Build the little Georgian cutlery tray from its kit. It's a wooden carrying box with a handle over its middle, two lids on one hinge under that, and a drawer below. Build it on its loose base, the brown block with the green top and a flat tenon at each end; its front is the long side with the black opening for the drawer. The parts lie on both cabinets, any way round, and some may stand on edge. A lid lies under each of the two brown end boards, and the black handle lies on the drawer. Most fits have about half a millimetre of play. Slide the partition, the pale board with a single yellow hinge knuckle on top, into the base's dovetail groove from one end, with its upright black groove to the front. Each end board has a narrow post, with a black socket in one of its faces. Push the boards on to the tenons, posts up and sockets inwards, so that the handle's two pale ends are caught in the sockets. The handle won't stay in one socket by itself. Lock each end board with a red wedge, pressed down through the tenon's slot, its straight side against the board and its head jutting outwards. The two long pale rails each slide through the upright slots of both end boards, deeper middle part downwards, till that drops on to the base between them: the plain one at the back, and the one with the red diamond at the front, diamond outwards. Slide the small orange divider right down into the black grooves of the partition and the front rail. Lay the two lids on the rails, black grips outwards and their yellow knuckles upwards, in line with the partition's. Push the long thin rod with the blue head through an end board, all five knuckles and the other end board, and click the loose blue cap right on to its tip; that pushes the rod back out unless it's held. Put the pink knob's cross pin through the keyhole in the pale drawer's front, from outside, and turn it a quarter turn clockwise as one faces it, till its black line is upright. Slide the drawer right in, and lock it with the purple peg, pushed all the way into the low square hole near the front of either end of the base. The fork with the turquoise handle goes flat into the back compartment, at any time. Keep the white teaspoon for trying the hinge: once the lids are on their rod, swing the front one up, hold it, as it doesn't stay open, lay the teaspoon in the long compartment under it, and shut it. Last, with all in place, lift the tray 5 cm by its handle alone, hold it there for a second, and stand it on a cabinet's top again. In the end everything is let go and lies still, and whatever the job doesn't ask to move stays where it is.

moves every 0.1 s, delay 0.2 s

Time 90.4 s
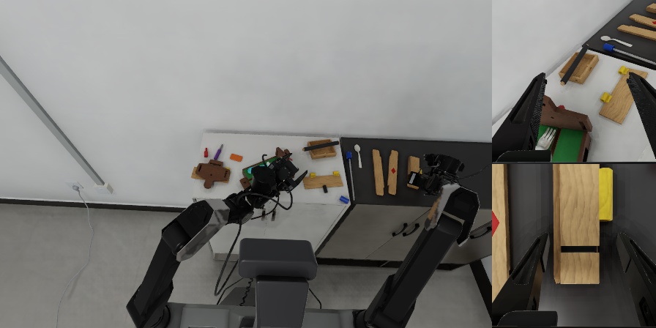C556 R667728394521577561594502465059 L545679379570511570565529430069

R497503505501499500460
R497500504501499500460
R497500503500500500460
R497501502500500500462
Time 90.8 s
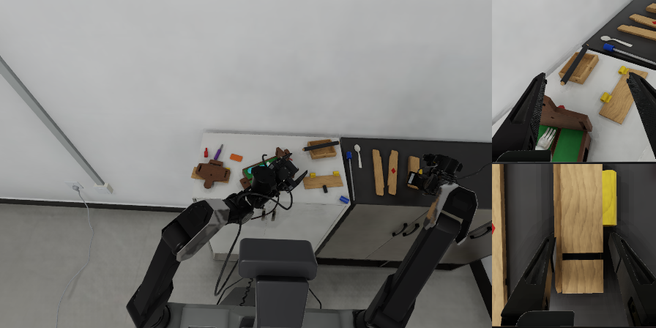C556 R667729395521576561594501466042 L545679379570511570565529430069

R496501503500499500462
R497501502500499500462
R498501501
hold
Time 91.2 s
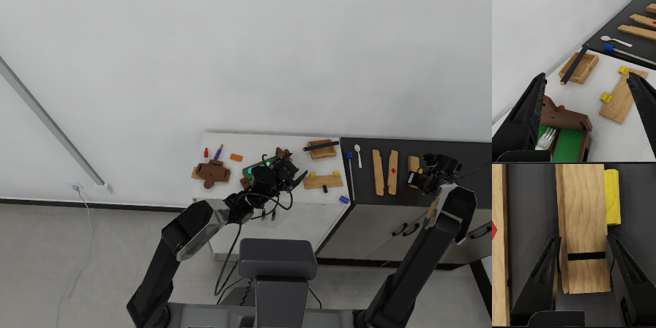C556 R667729395521576561594501466038 L545679379570511570565529430069

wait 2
R498487500
R496473499501499499490
R484470499505495495490
R473470500509492492490
R467476497508491492490
